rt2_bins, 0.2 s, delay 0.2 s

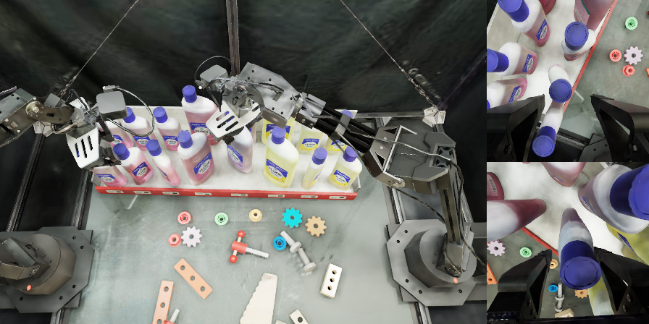R 269 -1 193, 13 11 -99, 64 -77 0, 53. L 217 274 222, 13 -31 -94, -92 -38 0, 53. Camera -140 -20 875, 44 1 -90, -1 -100 -2

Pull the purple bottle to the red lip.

0 129 128 128 128 128 127 255 128 128 128 128 128 128 0
